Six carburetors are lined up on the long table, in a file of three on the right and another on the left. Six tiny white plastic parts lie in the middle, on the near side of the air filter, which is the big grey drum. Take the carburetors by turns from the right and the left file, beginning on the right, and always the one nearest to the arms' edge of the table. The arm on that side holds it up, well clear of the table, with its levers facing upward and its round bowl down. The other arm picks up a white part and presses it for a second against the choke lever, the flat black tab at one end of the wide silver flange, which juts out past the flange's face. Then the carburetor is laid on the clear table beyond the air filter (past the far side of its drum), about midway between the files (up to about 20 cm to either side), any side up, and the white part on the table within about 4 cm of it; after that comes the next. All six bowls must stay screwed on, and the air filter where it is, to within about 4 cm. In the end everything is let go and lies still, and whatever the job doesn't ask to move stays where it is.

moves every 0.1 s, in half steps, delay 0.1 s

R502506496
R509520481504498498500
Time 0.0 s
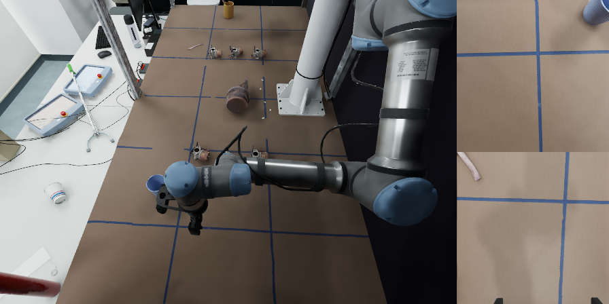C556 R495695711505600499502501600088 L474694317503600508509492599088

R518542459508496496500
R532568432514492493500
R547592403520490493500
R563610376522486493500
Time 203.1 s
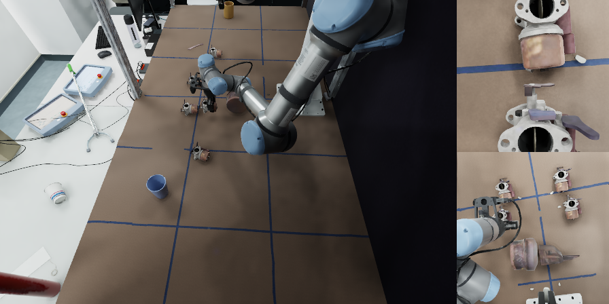C556 R491624525509599495521503598007 L475740489504600507511493599066

L505498490493488490490
L502498494496494496490
hold
hold
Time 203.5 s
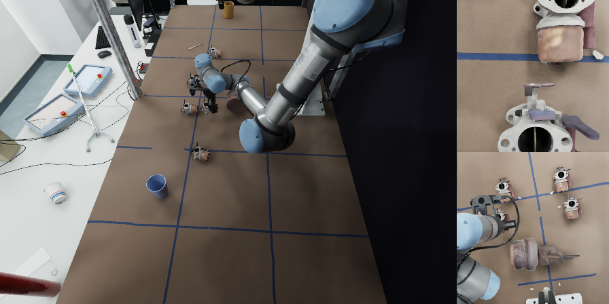C556 R491624525509599495521503598007 L476740487509600503504496600066

hold
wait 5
L500520502
L500556502
L500576500
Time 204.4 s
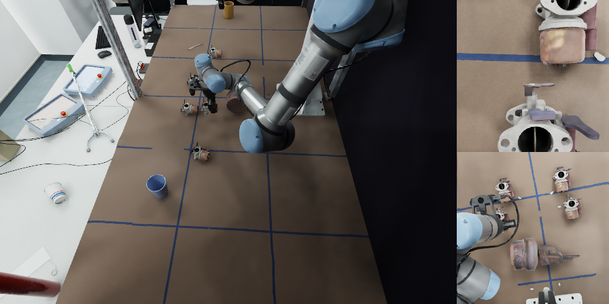C556 R491624525509599495521503598007 L476740487509600503504497600066

L504570500
L504552500
L504530500
L504518500
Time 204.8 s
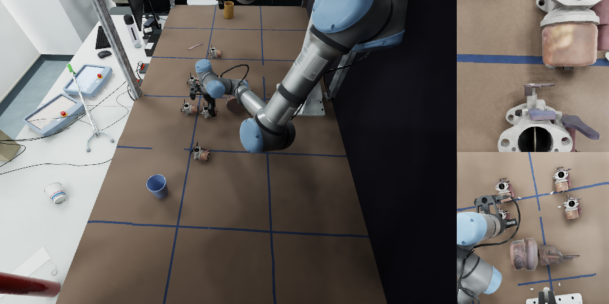C556 R491624525509599495521503598007 L475748487509600503504496600066

L504510500
L504506500
L504504500
L504502500
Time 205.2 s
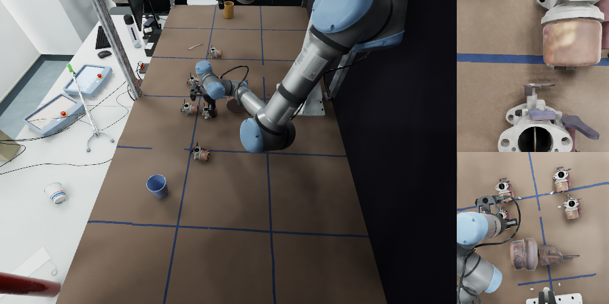C556 R491624525509599495521503598007 L476749487509600503504496600066

L502502500
hold
hold
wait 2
L500498500500500500514
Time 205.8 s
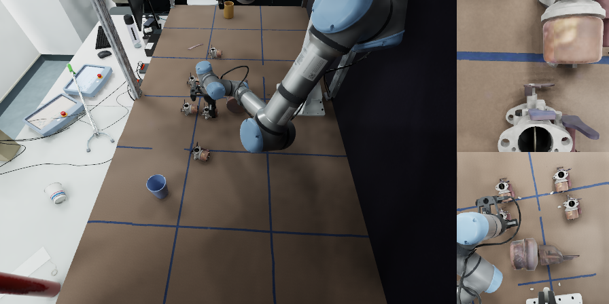C556 R491624525509599495521503598007 L476749487509600503504497600066

L500498500500500500513
L500476500500500500513
L502454500500500500513
L510412501502502500511
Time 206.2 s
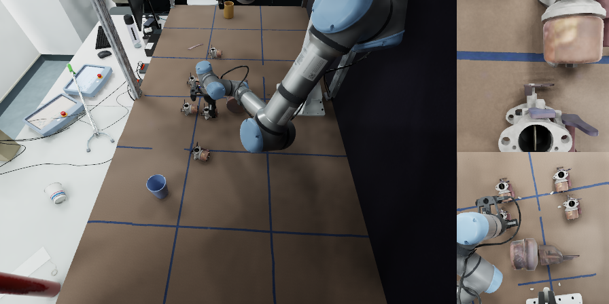C556 R491624525509599495521503598007 L476749487509600503504497600073

L516378499
L532354500500512502500
L544342500500522502500
L562338501500530504500
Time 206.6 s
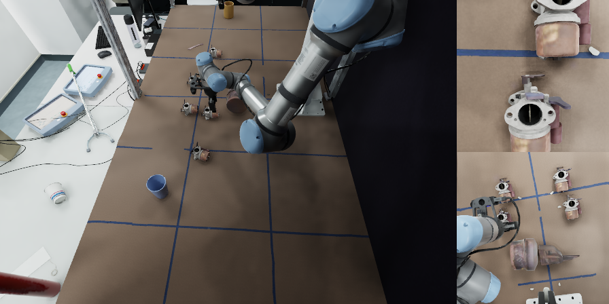C556 R491624525509599495521503598007 L478736487509600503506496600078

L576340502500536504500
L592348503500538506500
L604354502500540506500
L620366505502540506500
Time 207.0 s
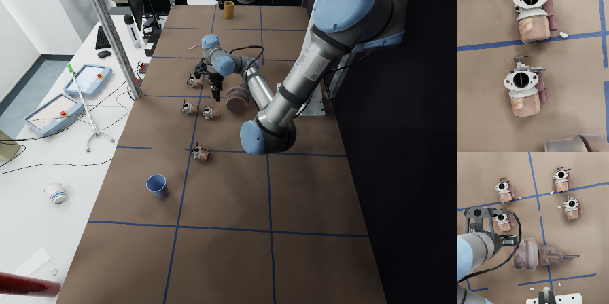C556 R491624525509599495521503598007 L487716488508600502519496598078

L630374505502540506500
L628390505500538506500
L622404505500534504500
L590434503500526504500
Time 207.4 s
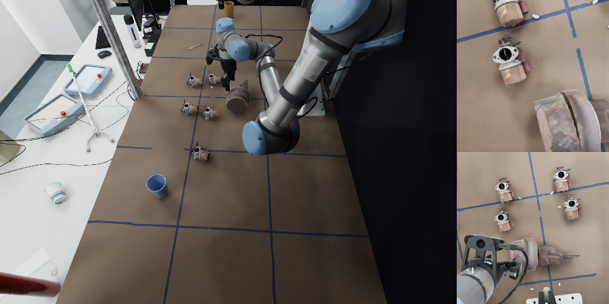C556 R491624525509599495521503598007 L501701489505600502535496593078

L560456503500516502500
L534476502500510502500
L516488501
L508494500
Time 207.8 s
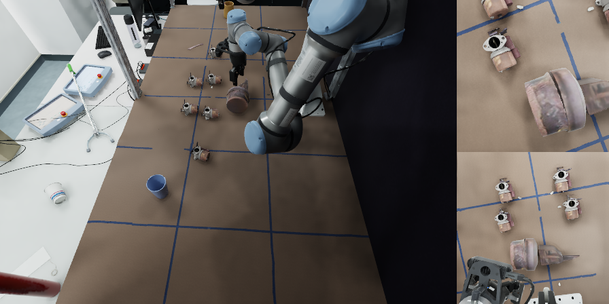C556 R491624525509599495521503598007 L510695489505600502543497590078

L504496500
hold
hold
hold
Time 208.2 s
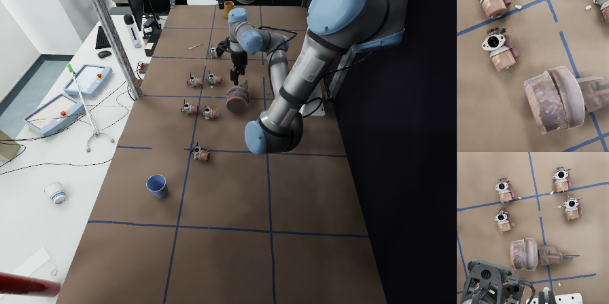C556 R491624525509599495521503598007 L511694489504600501544497590078

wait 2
L504508502500504500500
L518528505500516500500
L541556510500536500500
L569588512498558502500
L599616514498580502500
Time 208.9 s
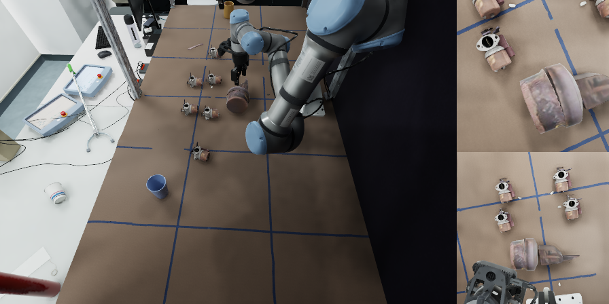C556 R491624525509599495521503598007 L513697490504600501550497587078

L627638517498598504500
L649650516498610504500
L667654515500618504500
L677648510500620504500
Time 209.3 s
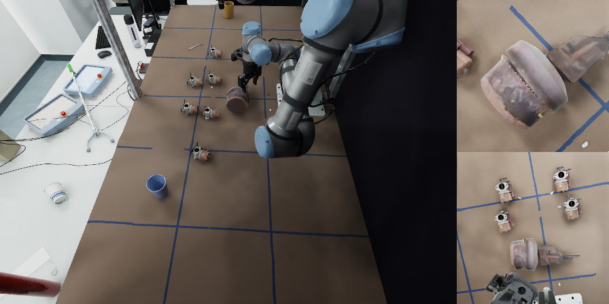C556 R491624525509599495521503598007 L527712492503600500579498562078

L677634506502614504500
L664616501502604504500
L642594498502588504500
L608568496502566502500
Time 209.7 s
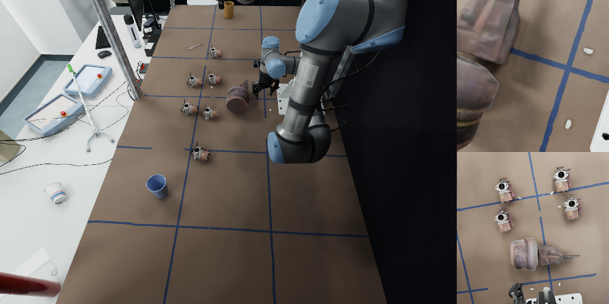C556 R491624525509599495521503598007 L547728494501600499598499519078

L572544496502544502500
L542528496500526500500
L522516497500512500500
L510510497
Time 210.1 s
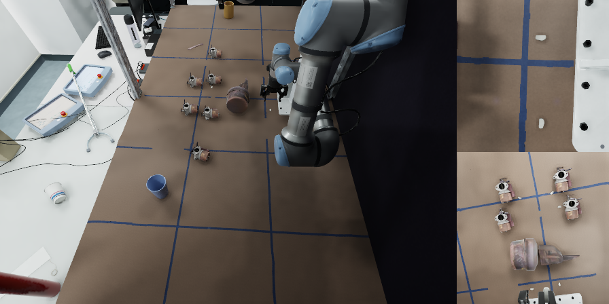C556 R491624525509599495521503598007 L558734494500600500600500497078

L504506498
L502504496
L500504496
hold
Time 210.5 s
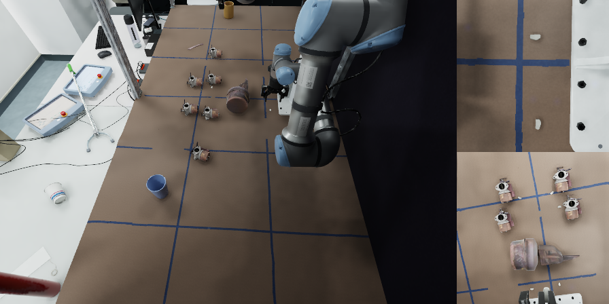C556 R491624525509599495521503598007 L558735494500600500600500495078

hold
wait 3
R498504496500498500493
R487518489500490500493
R473540475500478502493
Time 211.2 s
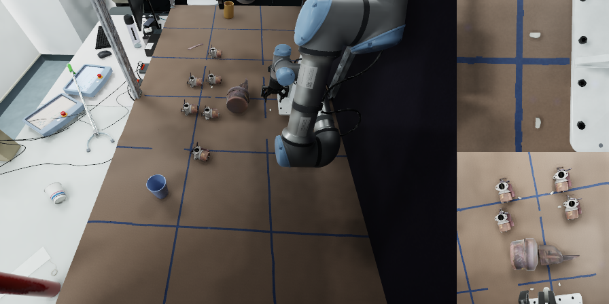C556 R490624525509599495521503598007 L558735493500600500600500495078

R456570460500464502493
R441604447500448504493
R426640436500434504493
R418674426500422506493
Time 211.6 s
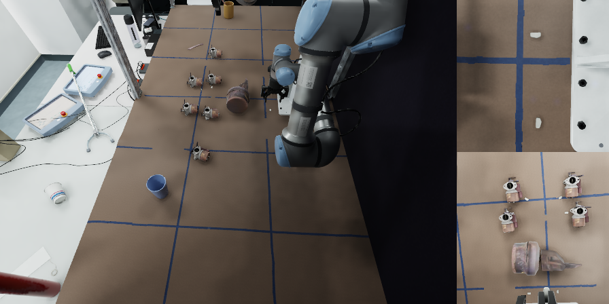C556 R486631521509600496507504600007 L558735493500600500600500495078

R415708421498410506493
R417740418498402506493
R438694437498422504493
R445714441500418504493
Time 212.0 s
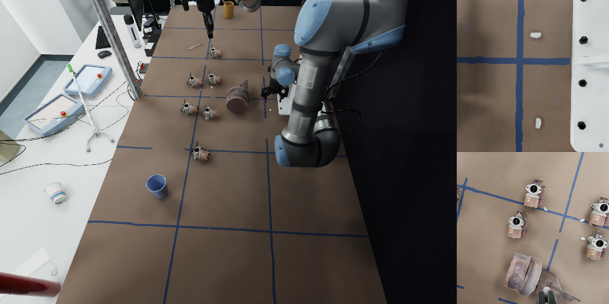C556 R476653511507600498472504596007 L558735493500600500600500495078

R455734444500412504493
R461768448500402506493
R474718461500422504493
R484736467498418504493
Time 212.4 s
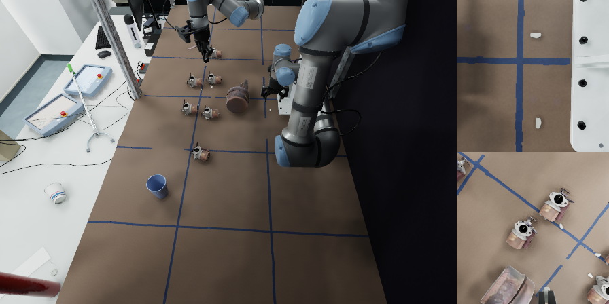C556 R469680504505600500440503580007 L558735493500600500600500495078

R495746476498414504493
R507766482498408504493
R509712489498428504493
R518714497500428504493
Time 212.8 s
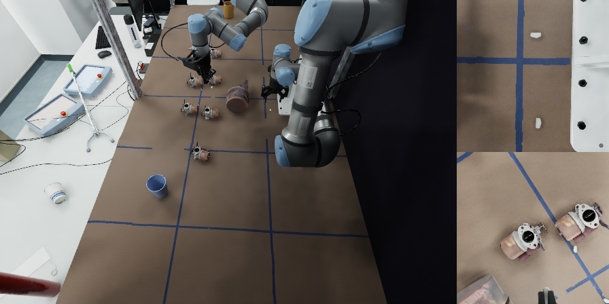C556 R468708500503600501416502554007 L558735493500600500600500495078

R526706505500430504493
R533704510500430504493
R535692514500434502493
R535664516500444502493
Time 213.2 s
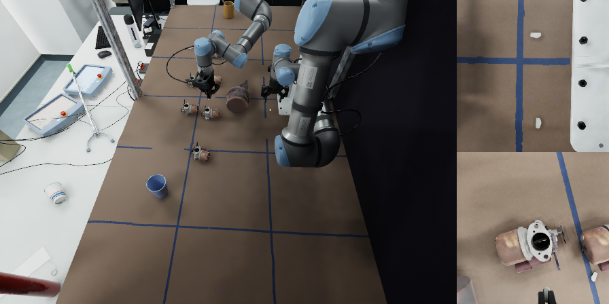C556 R470733500501600501404501527007 L558735493500600500600500495078

R529624514500460502493
R521582511500474500493
R513550509500486500493
R506528508500492500493
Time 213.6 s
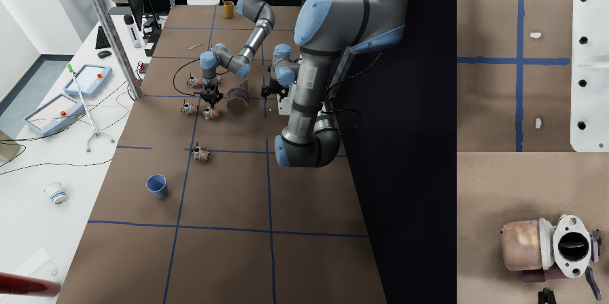C556 R474749501500600501400500508007 L558735493500600500600500495078

R504516506
R502510506
R502508504
R502506504
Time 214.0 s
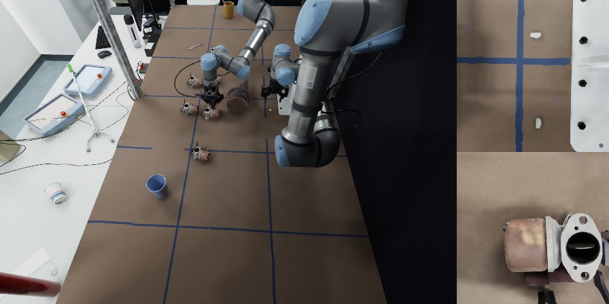C556 R474751501500600501400500505007 L558735493500600500600500495078

R500504504
hold
hold
hold
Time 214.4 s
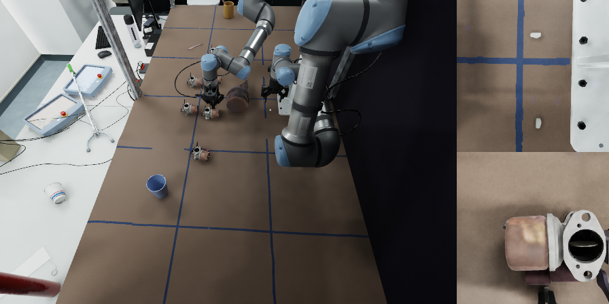C556 R474752502500600501400500505007 L558735493500600500600500495078

hold
hold
R500498498500500500515
R500498498500500500515
R500478500500500500515
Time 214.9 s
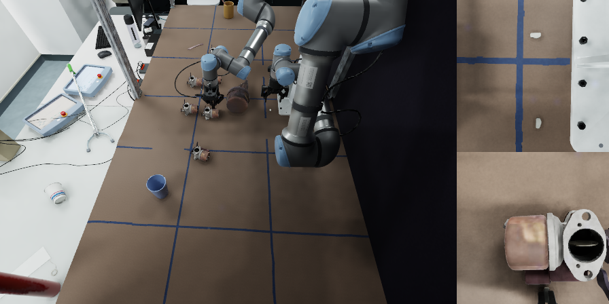C556 R474752502500600501400500505007 L558735493500600500600500495078

R500460502500500500515
R501422514500500500509
R500394528
R499376550500510500500
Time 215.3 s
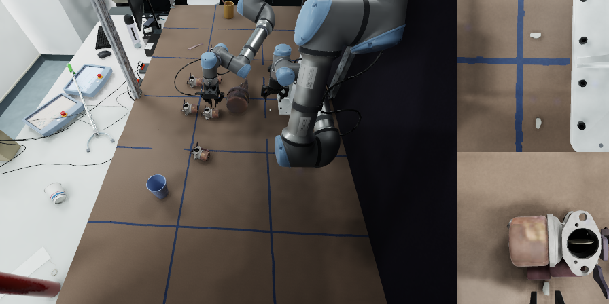C556 R475747502500600501400500505022 L558735493500600500600500495078

R500368566500520500500
R501372586500528500500
R504378602500536500500
R504394606500536500500
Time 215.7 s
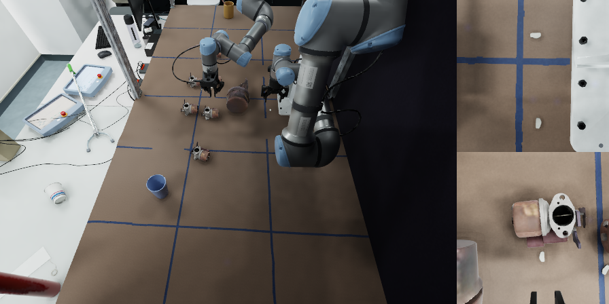C556 R475732509500600501401500512022 L558735493500600500600500495078

R504408606498534500500
R502434578498526500500
R501458552498516500500
R502476530500510500500
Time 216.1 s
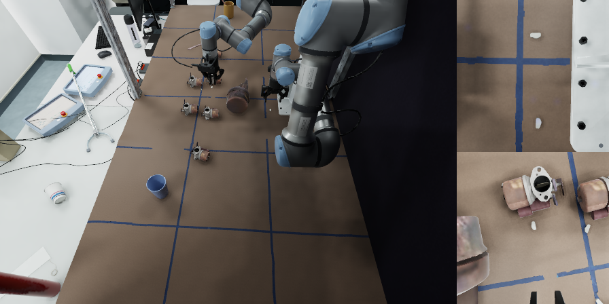C556 R475721521501600501403500525022 L558735493500600500600500495078

R501488516
R500494508
R498496504
hold
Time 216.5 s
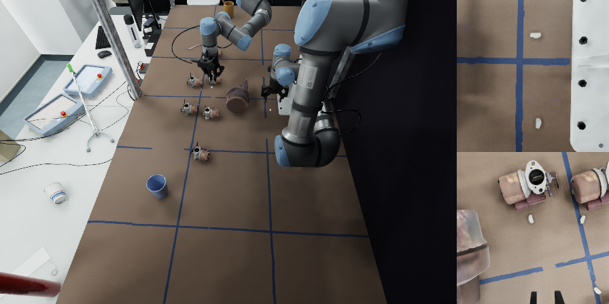C556 R475719523501600501404500528022 L558735493500600500600500495078

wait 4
R498504506500502500500
R494512528500510500500
R486524565500524502500
R476536608500540502500
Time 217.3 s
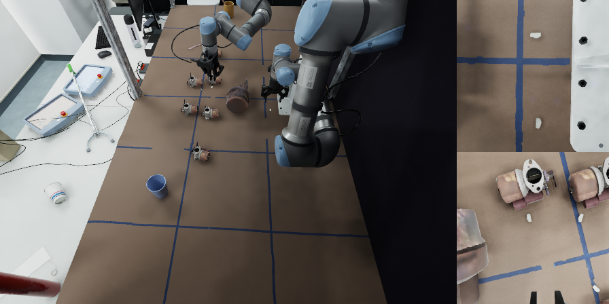C556 R475719525501600501405500530022 L558735493500600500600500495078

R470548652500556502500
R467554694502570500500
R469558732502584500500
R475558762502594500500
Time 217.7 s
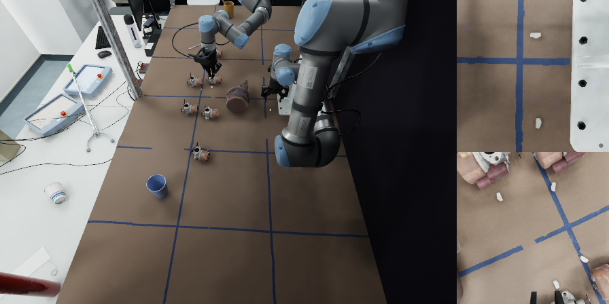C556 R471725541500600501413500549022 L558735493500600500600500495078

R484542707500576500500
R490536721500580502500
R501530732500586502500
R512526756500594502500
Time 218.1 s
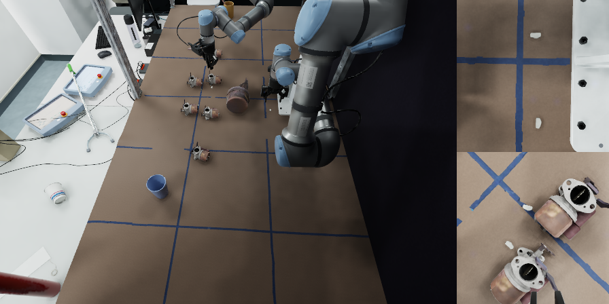C556 R469731570501600502435499576022 L558735493500600500600500495078

R514518706500576502500
R524512709500578502500
R532506707498580500500
R540500712498584500500
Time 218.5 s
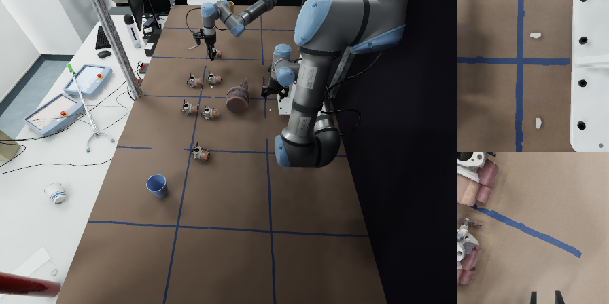C556 R470733597500600502466499594022 L558735493500600500600500495078

R548496708498582500500
R548492686498576502500
R545490654498564502500
R536490612498546502500
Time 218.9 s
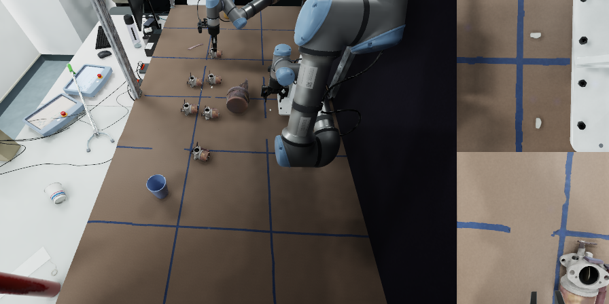C556 R475733622501600501499499600022 L558735493500600500600500495078

R524492571498530500500
R514496539498518500500
R507498520500508500500
R504498508
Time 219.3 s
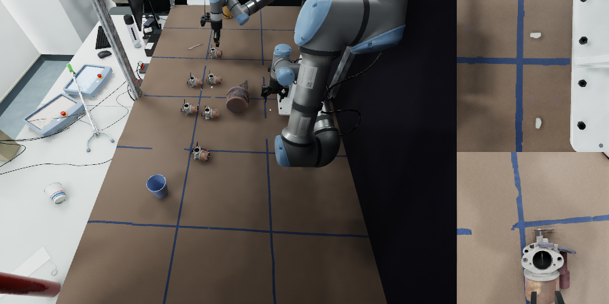C556 R479732632500600500515500599022 L558735493500600500600500495078

hold
hold
hold
hold
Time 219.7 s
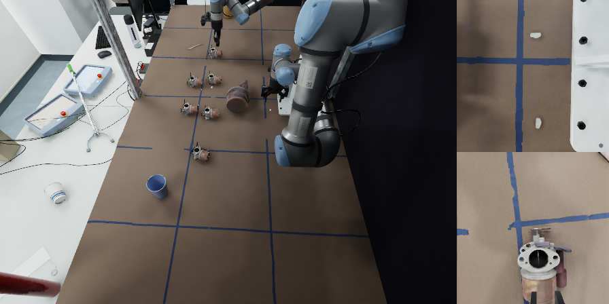C556 R479732633500600500516500599022 L558735493500600500600500495078

hold
R500508500500500500540 L500506502500502500460
R502516500500498500540 L500514502500504500460
R504528500500496500540 L498522504500508500460
R506540502500494500540 L496530506500510500490
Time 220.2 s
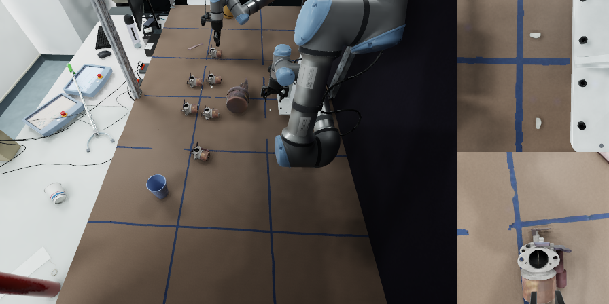C556 R479733633500600500515500599028 L558736493500600500600500495071

R506540502500494500540 L496532506500510500460
R504544502500496500538 L496534506500508500472
R504544502500496500527 L496536506500506500482
R502544502500498498527 L496536504500504500482
